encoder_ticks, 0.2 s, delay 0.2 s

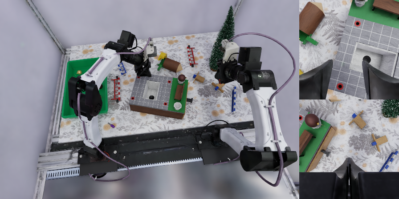R joints -6 54 66 -56 -14 -12, 244 -296 252, 72 16 -67, 21 -98 0, 0. L joints -28 114 103 -50 48 51, 363 -1 183, -4 -81 -58, -100 5 0, 55. Camera -167 44 881, 46 -3 -89, -11 -99 -2
1976,2663,2803,1407,1893,1907,0,1731,3342,3225,1480,2591,2632,55

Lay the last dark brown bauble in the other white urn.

1976,2663,2803,1406,1893,1907,0,1898,3296,3159,1274,2499,2856,55
